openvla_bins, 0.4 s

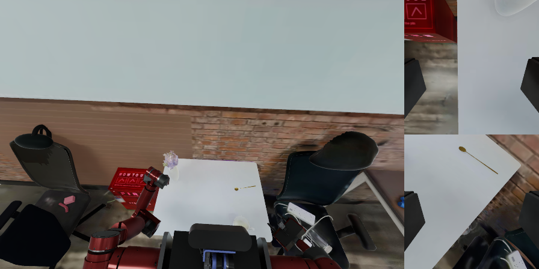R 449 532 997, -35 -22 91, 76 -64 14, 78. L -294 340 1126, -3 49 87, 100 5 1, 78. Camera 1213, 1 -69 -72

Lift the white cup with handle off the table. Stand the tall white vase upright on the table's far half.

118 129 127 121 110 102 254 141 120 135 152 126 126 252
